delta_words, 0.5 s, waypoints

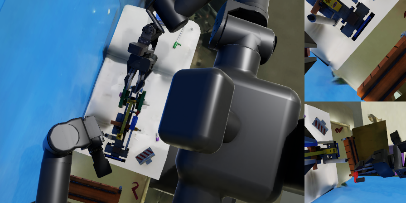R -72 952 236, -33 41 -85, -91 10 40, 27. L -223 976 48, -23 97 -4, -90 -23 -38, 16. Camera 1150, 0 98 19, 100 0 0

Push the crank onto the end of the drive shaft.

R left 42 up 14 away 11 tipaway 13 ccw 17 tipleft 20 open 1 L right 73 up 20 away 95 tipaway 16 cw 22 tipleft 12 close 16
